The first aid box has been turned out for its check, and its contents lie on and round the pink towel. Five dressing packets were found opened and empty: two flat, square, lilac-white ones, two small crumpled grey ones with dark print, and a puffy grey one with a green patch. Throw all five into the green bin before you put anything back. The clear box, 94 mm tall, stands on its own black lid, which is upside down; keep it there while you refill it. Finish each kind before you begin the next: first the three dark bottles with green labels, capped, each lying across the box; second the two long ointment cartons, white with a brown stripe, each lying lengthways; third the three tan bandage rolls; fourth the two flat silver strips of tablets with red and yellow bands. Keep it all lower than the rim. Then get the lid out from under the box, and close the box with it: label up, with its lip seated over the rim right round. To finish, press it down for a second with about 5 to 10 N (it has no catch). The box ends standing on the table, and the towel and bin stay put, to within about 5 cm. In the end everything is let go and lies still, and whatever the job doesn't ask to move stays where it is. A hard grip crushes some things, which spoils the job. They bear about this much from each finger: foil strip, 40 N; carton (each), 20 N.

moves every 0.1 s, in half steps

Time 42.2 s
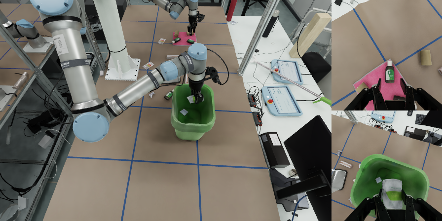C556 R542690394510599503525500403066 L567736626509599494442500419061

R499498502500500500511
hold
hold
hold
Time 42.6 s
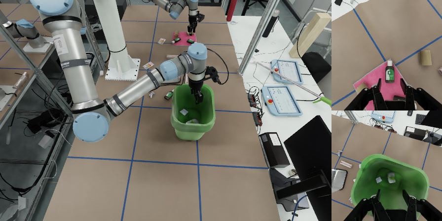C556 R542690394510599503525500403071 L567736626509599494442500419061

hold
R510500520499498502500
R529500571496492509500
R549496646491484518500
R558488722489476529500
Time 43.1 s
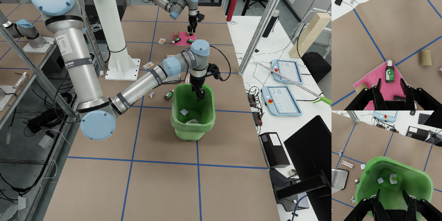C556 R545690401507600502528500404071 L567736626509599494442500419061

R548488694489480524500
R535476729490478527500
R518468732490478527500
R506468708492480524500
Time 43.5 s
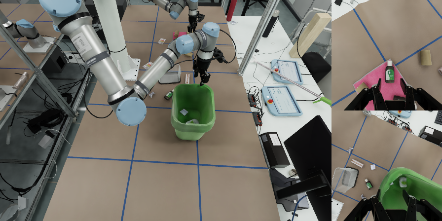C556 R550687428495600497536499407071 L567736626509599494442500419061

R501474654494484518500
R496482596496490512500
R496490552498494506500
R498496526
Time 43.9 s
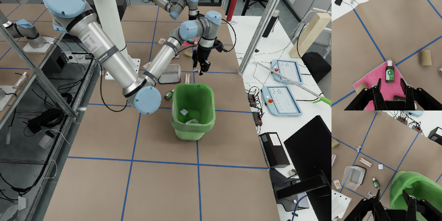C556 R550684443490599495541500409071 L567736626509599494442500419061

R499498512
R501500506
hold
hold
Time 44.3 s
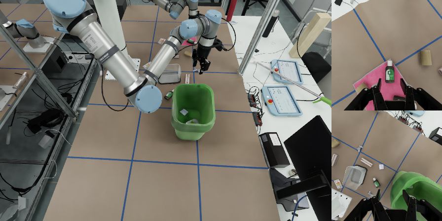C556 R550684444489599495542500409071 L567736626509599494442500419061

R506516505
R519560521498498503500
R534622548496496505500
R543694574497494508500
R541758592496490509500
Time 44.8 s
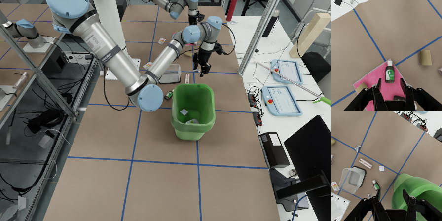C556 R553697449487599493543499410071 L567736626509599494442500419061

R530718577497492508500
R512744581496492509500
R495748578497492508500
R491696560498494506500
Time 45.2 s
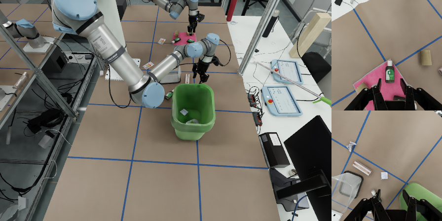C556 R556726459484598491546500411071 L567736626509599494442500419061

R481690556498494506500
R479648542499494504500
R484604528
R488566516
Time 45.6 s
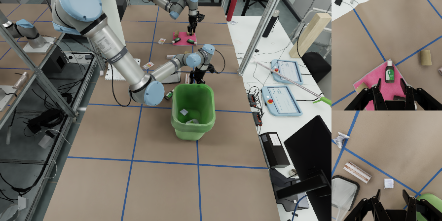C556 R554745464482598490549500413071 L567736626509599494442500419061

R494536508
R498518503
R499508502
hold
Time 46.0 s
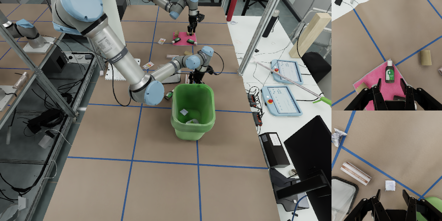C556 R553748465482598490549500413071 L567736626509599494442500419061

hold
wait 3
R497510498500504500500
R495522496500506500500
R492534497500508500500
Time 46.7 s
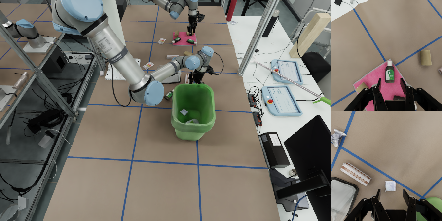C556 R553749465482598490548500412071 L567736626509599494442500419061

R491544496499510502500
R488546496499510502500
R490538497499508502500
R492534497
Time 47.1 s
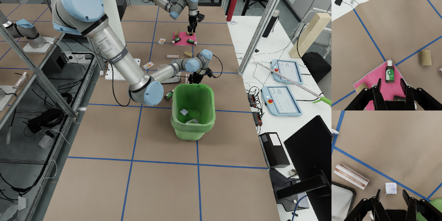C556 R552754465481598491545500411071 L567736626509599494442500419061

R492528497
R494526498
R495524496
R495520496
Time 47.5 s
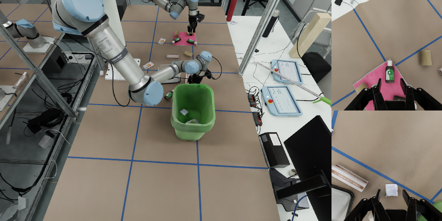C556 R551757465481598491544500410071 L567736626509599494442500419061

R495518496
R497514498
R497512498
R497510498
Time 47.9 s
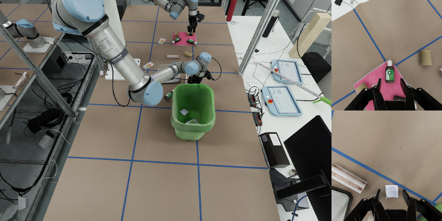C556 R551759465481598491544500410071 L567736626509599494442500419061

R497508498
R498506499500500500460
R500504497500498500460
R500502497500498500460
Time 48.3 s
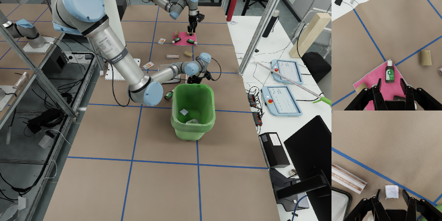C556 R551759465481598491544500410065 L567736626509599494442500419061

hold
R498500499500496500472
R500500500500496500486
R500488500500498500488
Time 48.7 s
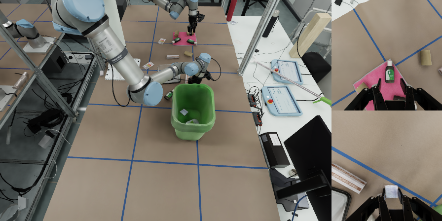C556 R551759464481598491545500411043 L567736626509599494442500419061

R500476500500498500488
R500464500500500500488
R502454501
R503448500
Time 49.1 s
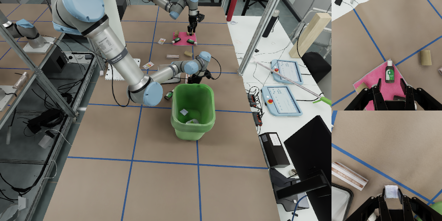C556 R550756464481598490546500411043 L567736626509599494442500419061

R503448500
R503460500
R503472500
R503482500
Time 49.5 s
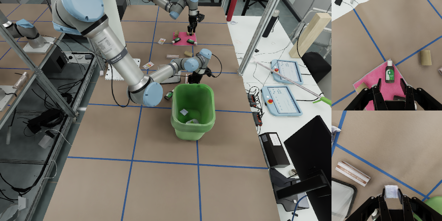C556 R550752464481598490546500411043 L567736626509599494442500419061

R503490500
R503494500
hold
hold
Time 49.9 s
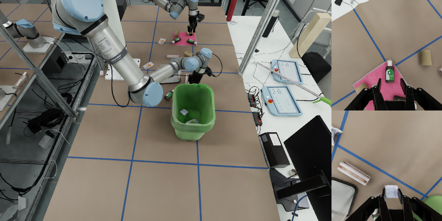C556 R551750464481598491546500411043 L567736626509599494442500419061

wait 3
R504486495
R513444485498502499490
R524384468500506497490
R531314448499512494490
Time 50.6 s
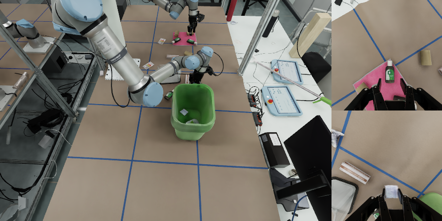C556 R552745463482598491545500410043 L567736626509599494442500419061

R528254429499516494490
R519294437499514494490
R505270426499516494490
R489262420500516493490
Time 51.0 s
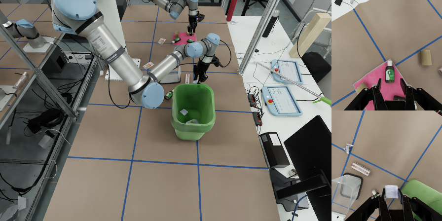C556 R555718455484598491539498408043 L567736626509599494442500419061

R474256414500518493490
R474308431501514496490
R466332438501512496490
R468376452502510497490
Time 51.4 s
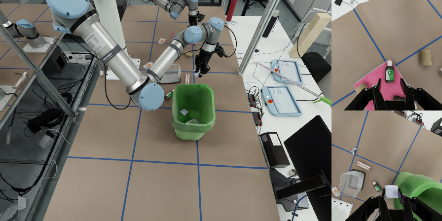C556 R553693446485599493533498406043 L567736626509599494442500419061

R477416468501506498490
R484448478
R489472487
R495486494
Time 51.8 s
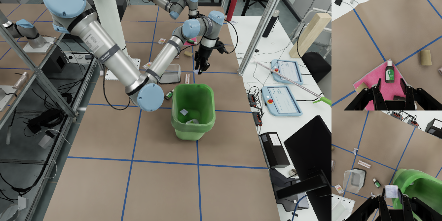C556 R551685443486599493531498405043 L567736626509599494442500419061

R497492498
hold
hold
hold
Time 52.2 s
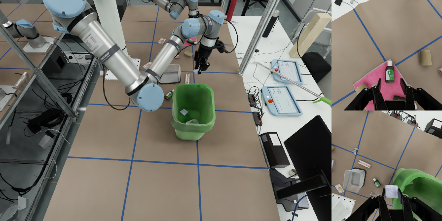C556 R550684443486599493531498405043 L567736626509599494442500419061

hold
R506506472500506497490
R514514396502522491490
R517522299503544482490
R507524214506562475490
R503518254505554479490
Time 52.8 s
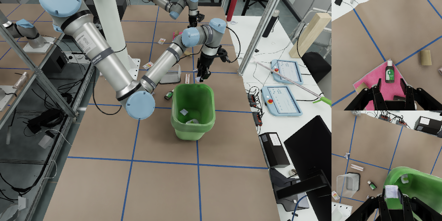C556 R552686423491599496516498401043 L567736626509599494442500419061

R484514245507556478490
R476508293506546482490
R479506350505534486490
R483502405504522491490
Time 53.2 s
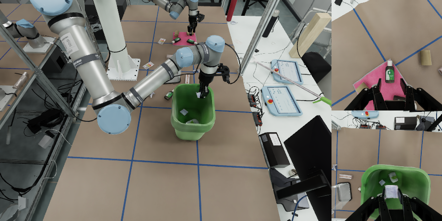C556 R551687398498600500497499400043 L567736626509599494442500419061

R489502447502512494490
R495502474501506498490
R497502488
R498502493
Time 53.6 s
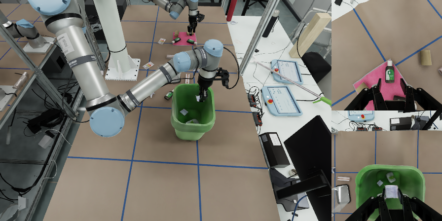C556 R550687393500600500493500400043 L567736626509599494442500419061

hold
hold
hold
hold
hold
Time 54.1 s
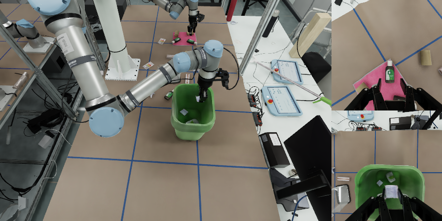C556 R549688393500600500492500400043 L567736626509599494442500419061

R500500503500500500516
R500498503500500500516
R500496503500500500516
R500496503500500500516
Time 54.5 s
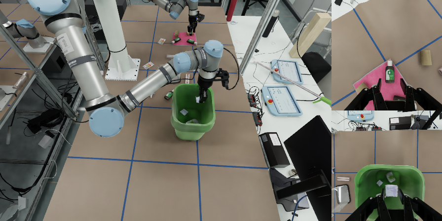C556 R549688393499600500492500400054 L567736626509599494442500419061

R500496503500498500510
hold
hold
hold
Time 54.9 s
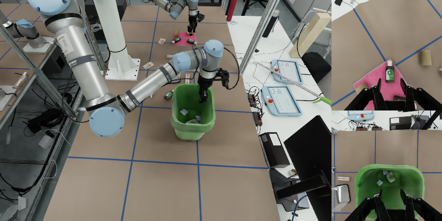C556 R549687393499600500493500400059 L567736626509599494442500419061

hold
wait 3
R489500524498490499500
R457502585494464501500
R408502666490426503500
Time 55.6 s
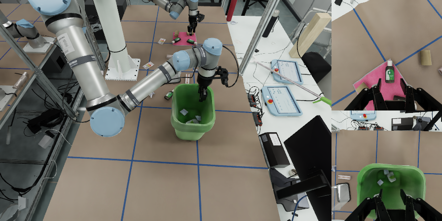C556 R548687396500600500498500400059 L567736626509599494442500419061

R352500731486390505500
R367498700489404504500
R336490709491390506500
R328484686492392507500
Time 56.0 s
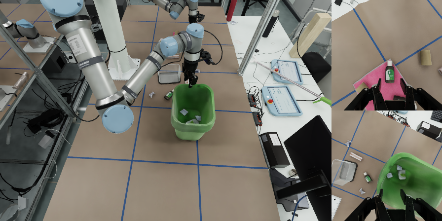C556 R532686422499600495539495408059 L567736626509599494442500419061

R343482655494406505500
R382486609495430504500
R424490566499456502500
R458496534499476502500
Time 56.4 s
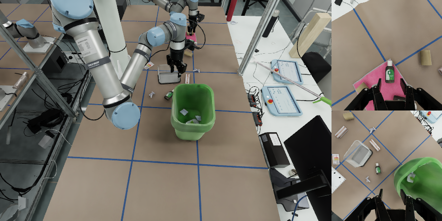C556 R516684437500600492567495426059 L567736626509599494442500419061

R480498517500488500500
R490500507
R495502504
hold
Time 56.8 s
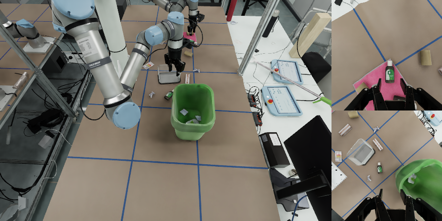C556 R515684438500600492569495428059 L567736626509599494442500419061

hold
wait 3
R500510503
R493536512499496502500
R484576528499490502500
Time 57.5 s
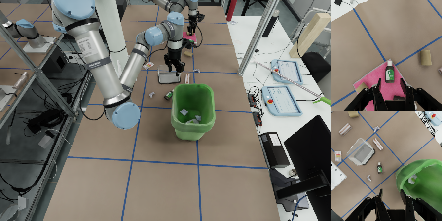C556 R514686439500600492570495429059 L567736626509599494442500419061

R467624545499482502500
R445668561499476502500
R420704575502472501500
R392726582504468501500
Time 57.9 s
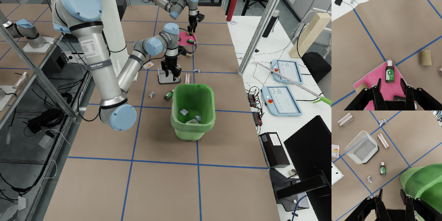C556 R509704446500600492576495435059 L567736626509599494442500419061

R408678564504476501500
R388680564506474502500
R372676559507476500500
R354676556509474502500
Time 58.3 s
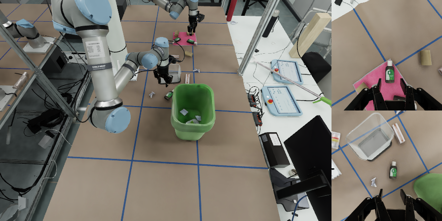C556 R496727454500600494583496444059 L567736626509599494442500419061

R346666551512476501500
R358642542512480501500
R387604529510486503500
R423568517506490502500
